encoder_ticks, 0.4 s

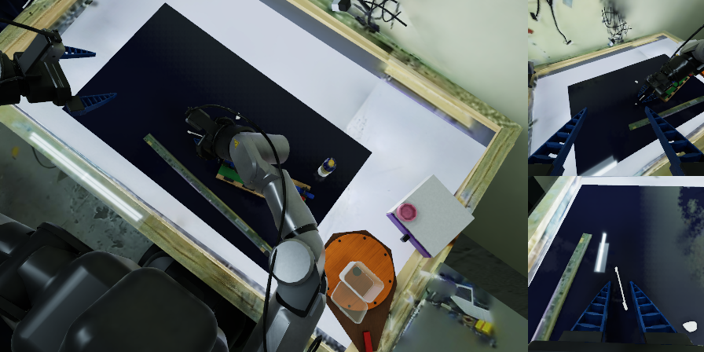R joints -102 -17 93 -56 41 -41 34, 407 229 22, -6 68 -73, 100 9 0, 33. L joints 18 71 69 -116 -71 -81 -76, 339 404 261, 75 -33 -57, -41 -91 -1, 101. Camera 249 -66 927, 18 9 -98, 60 -80 4
885,1852,3106,1416,2510,1577,2439,33,2257,2858,2828,734,1236,1127,1178,101

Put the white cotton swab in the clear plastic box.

903,1863,3108,1431,2512,1581,2423,32,2257,2858,2828,734,1236,1127,1178,101
